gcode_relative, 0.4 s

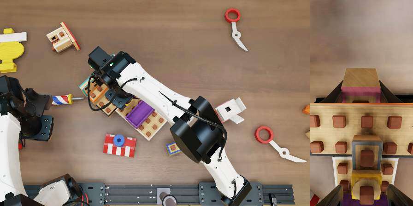R 302 86 75, 2 3 -100, 75 -66 -1, 49. L 179 320 122, 0 0 -100, -6 -100 0, 31. Camera 32 -2 896, 29 -1 -96, 0 -100 1

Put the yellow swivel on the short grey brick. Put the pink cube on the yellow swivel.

T1 G91 G1 X-2.0 Y-34.2 Z23.0 A-0.4 B-3.0 C-4.7 S49.4
T2 G91 G1 X25.7 Y-42.6 Z4.3 A-0.6 B-0.9 C-7.3 S15.2
